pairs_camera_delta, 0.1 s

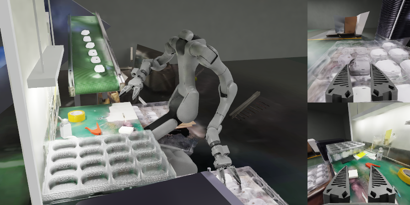R -177 -38 1871, -37 64 -67, -91 -13 38, 87. L 442 458 1609, 23 76 -61, -97 9 -24, 84. Camera 1064, 0 -94 -34

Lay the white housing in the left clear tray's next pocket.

R: position x=+0 y=+0 z=+0 grip=+1 | L: position x=-2 y=+5 z=+1 rotation rx=-0.2 ry=+0.0 rz=+0.3 grip=-4
